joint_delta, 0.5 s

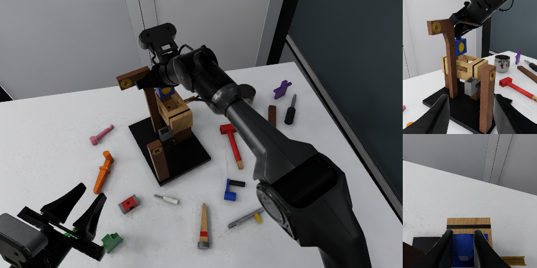R joints 23 132 -127 3 40 3, 578 -36 224, 70 27 -66, 36 -93 0, 16. L joints -32 73 -12 0 -53 -9, 278 119 219, 84 -55 -5, -55 -84 -1, 40. Camera 81 -54 646, 57 -9 -81, -16 -99 0

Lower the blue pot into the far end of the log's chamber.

R495501521515481490484 L500500500500500500499
